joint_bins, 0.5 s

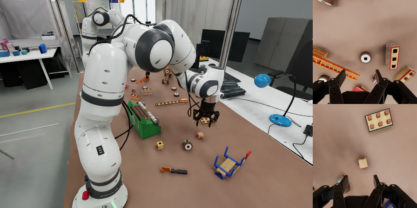R joints 10 18 6 -118 0 136 -45, 567 -370 121, -2 1 -100, 88 -48 -2, 67. L joints -3 12 -9 -124 3 122 2, 482 441 129, -23 5 -97, -26 -96 1, 75. Camera 53 -936 716, 30 79 -53, 93 -36 0

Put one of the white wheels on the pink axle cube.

129 139 130 131 125 135 117 197 126 139 128 128 131 135 128 219
